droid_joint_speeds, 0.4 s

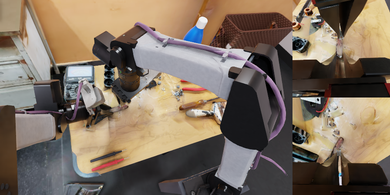R joints 33 119 95 -67 8 97, 326 -9 54, 6 -13 -99, -90 -44 0, 9. L joints -7 111 42 20 69 47, 322 39 18, 11 -96 -27, -99 -12 0, 19. Camera 92 72 554, 40 -28 -87, -30 -94 16

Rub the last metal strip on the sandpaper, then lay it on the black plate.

[0.00, 0.01, -0.09, 0.10, -0.01, 0.00, 1.00, 0.00, 0.00, 0.01, 0.00, 0.00, 0.00, 0.91]
